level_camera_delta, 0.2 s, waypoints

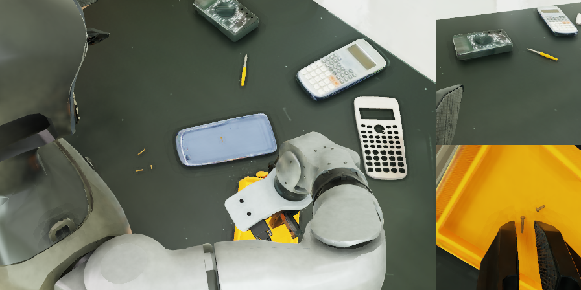R 82 679 244, -16 98 -10, -46 1 89, 11. L -191 544 533, 91 28 31, 35 -8 -94, 82. Camera 695, 0 88 48, 100 0 0

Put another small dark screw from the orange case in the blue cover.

R502503499500501499501 L500500500500500500500
